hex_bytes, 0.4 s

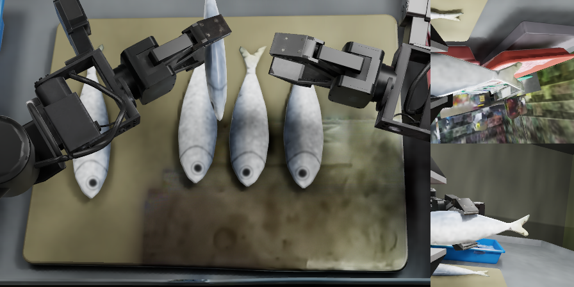R 9 630 310, -95 -6 30, -2 99 15, 73. L -66 644 347, 84 15 53, 24 -96 -12, 53. Camera 1624, -10 95 30, 99 10 0

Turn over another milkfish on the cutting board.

8097F47C08008008005168027437629A77A88C98C3
